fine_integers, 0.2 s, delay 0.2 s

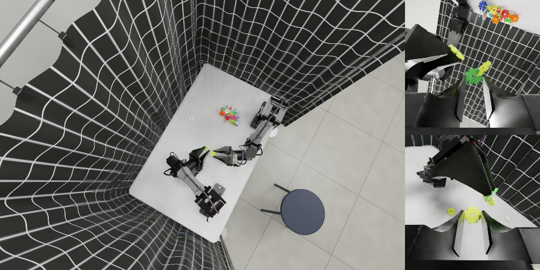R 127 83 158, 84 55 0, 50 -76 41, 30. L 181 97 177, -30 -86 -42, 93 -17 -33, 30. Camera 118 252 1385, 10 -18 -98, -85 -52 1
12683,8314,15804,-18771,-10371,-21435,2974,18126,9662,17715,16212,16632,-13516,2973

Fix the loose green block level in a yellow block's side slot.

12644,8435,16730,-18565,-9906,-21391,0,18128,9662,17716,16213,16629,-13513,0
